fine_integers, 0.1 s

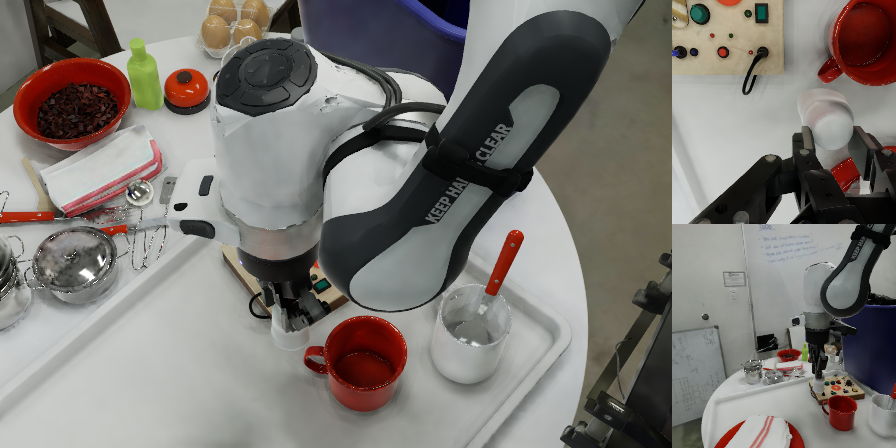R 523 149 171, 3 -1 -100, -93 37 -3, 32. Camera 258 466 914, 30 -48 -82, -85 -53 0
52323,14890,17138,-17530,25817,-344,3220

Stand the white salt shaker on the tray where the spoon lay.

54597,16410,13555,-18221,25564,7,0
